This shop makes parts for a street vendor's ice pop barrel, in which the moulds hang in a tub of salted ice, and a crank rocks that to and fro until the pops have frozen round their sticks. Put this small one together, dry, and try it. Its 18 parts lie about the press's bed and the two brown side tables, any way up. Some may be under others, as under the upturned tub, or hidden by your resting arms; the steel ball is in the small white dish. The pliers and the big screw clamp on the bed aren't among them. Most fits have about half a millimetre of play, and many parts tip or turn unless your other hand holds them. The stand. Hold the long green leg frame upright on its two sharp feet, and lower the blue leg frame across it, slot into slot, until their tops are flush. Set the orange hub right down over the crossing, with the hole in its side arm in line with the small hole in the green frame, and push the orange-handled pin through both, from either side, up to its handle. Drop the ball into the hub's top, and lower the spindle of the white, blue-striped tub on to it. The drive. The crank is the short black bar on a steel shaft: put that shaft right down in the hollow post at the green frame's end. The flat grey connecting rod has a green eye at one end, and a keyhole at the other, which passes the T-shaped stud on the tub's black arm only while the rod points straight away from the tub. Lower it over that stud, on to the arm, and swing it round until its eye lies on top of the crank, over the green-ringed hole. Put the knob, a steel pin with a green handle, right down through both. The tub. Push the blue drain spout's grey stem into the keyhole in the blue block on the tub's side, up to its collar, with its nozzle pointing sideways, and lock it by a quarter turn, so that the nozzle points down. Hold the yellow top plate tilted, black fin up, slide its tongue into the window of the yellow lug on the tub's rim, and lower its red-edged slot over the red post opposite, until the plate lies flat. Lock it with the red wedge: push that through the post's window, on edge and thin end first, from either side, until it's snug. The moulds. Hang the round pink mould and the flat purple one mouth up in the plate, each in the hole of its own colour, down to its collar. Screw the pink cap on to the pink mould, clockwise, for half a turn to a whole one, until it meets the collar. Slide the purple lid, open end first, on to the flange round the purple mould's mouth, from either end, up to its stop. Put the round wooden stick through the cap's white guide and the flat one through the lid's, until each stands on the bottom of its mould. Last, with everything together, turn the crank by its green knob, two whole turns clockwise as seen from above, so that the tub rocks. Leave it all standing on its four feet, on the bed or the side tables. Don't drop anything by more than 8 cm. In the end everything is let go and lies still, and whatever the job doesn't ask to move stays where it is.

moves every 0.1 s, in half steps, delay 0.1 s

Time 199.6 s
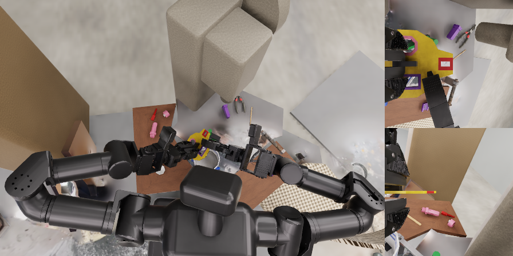C571 R512755320423545545557581517020e639722254 L502759314568564536566468432008e384685264

R525488488
R517490489
R516492491
R514492492
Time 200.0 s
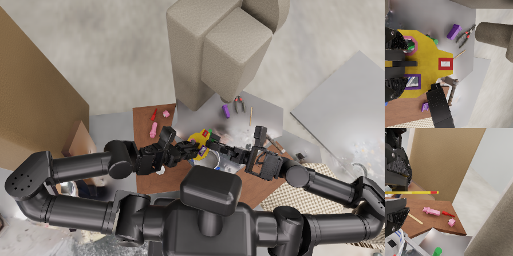C571 R516752317423545545557581517020e641715249 L502759314568564536566468432008e384685264

R513494493
R513492493
R513492493
R512494495
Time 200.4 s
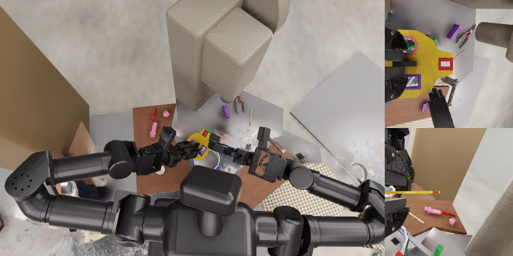C571 R518751316423545545557581517020e642710246 L502759314568564536566468432008e384685264

R506496497
hold
hold
hold
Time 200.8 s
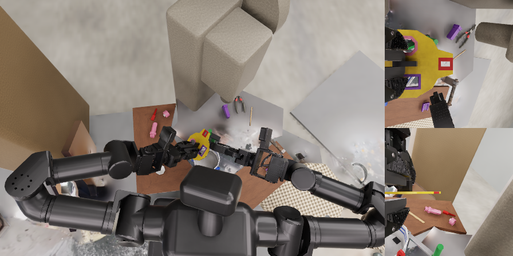C571 R519750315423545545557581517020e643707244 L502759314568564536566468432008e388682267

hold
R530520496516482491508 L529524489499504527493
R558540491535464483508 L559548480499508556493
R581556499538462477515 L584562459497516567493e739352688
R577558492535462478512 L584566459497516567493e757412643
R577556492537462479516 L558556473498512538493
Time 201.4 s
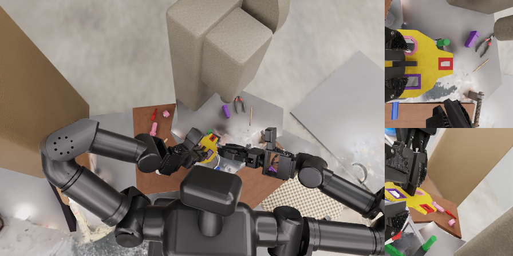C571 R529757313417544535556566551031e643699238 L511768312540585534572494431008e414661291

R576556491537462479512 L531552485500506512493
R576556491537462479516 L502536496
R576554491538462480512 L496516495
R576554491538462480510
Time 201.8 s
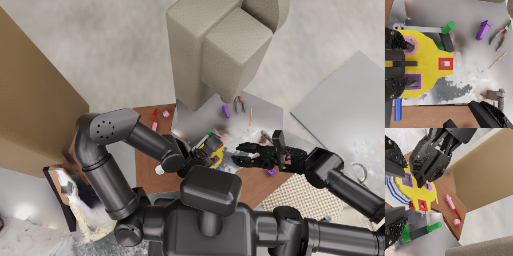C571 R544767311415548523544537582047e642695235 L517776309532589533570501428008e435660302

R575554489536460481506
R574554490536460481500 Le491510504
R576554491537462482500 Le489510503
R544532495519480490500
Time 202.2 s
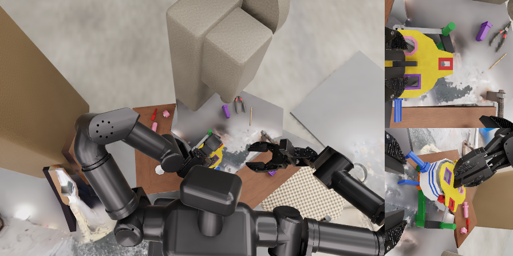C571 R558777309418555512518505598054e642695234 L516777309531589533570502429008e434661302

R515514497
Re500510496
Re500510496
hold
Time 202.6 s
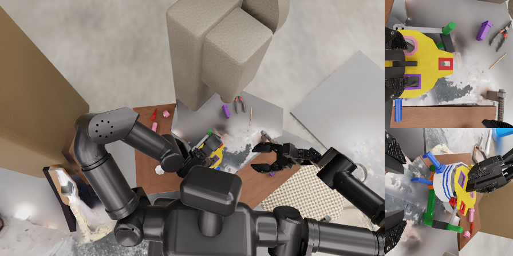C571 R563779308419557511514500599055e643696234 L517777309532589533570501428008e434661302

hold
hold
hold
hold
